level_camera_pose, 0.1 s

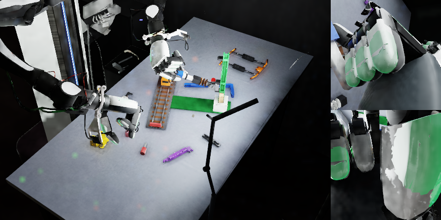R -131 909 805, 0 100 1, -90 0 -44, 33, tips 34 101 73, 35 44 78, 22 75 8, 38 73 -4, 53 71 -16. L 48 898 1101, 36 93 -5, -16 0 -99, 19, tips 28 -95 78, 26 -49 80, 19 -74 16, 36 -73 4, 52 -73 -7. Camera 1044, 0 70 71, 100 0 0
R467727451500600501410500456033t500500500i500500500m500500500r500500500l500500500 L512724525536593495484500401019t500500500i500500500m500500500r500500500l500500500

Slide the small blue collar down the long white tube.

R467727451500600501410500456037 L513724525539592493481500402000
